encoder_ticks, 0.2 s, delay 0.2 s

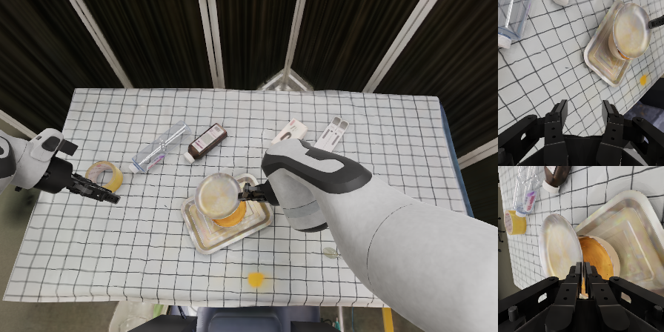R joints 1 11 21 -142 79 144 -93, 434 14 120, 4 68 -73, -3 -73 -69, 4. L joints 13 0 15 -135 -28 111 24, 400 352 202, -10 -55 -83, -39 -75 54, 44. Camera 235 3 863, 37 0 -93, 4 -100 1
2054,2173,2288,436,2951,3690,995,4,2193,2050,2223,508,1730,3306,2316,44

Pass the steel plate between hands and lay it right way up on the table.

2110,2238,2324,518,2963,3737,1050,0,2212,2121,2238,553,1671,3275,2280,43
